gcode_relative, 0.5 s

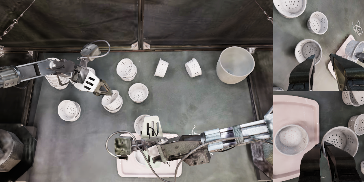R 42 -12 91, 39 19 -90, 92 2 40, 2. L 186 118 128, 0 -66 -76, -53 -64 56, 28. Camera -172 11 955, 40 1 -92, 0 -100 -1

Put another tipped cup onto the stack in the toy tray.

T1 G91 G1 X-40.0 Y1.0 Z0.3 A5.4 B1.2 C1.1 S0.0
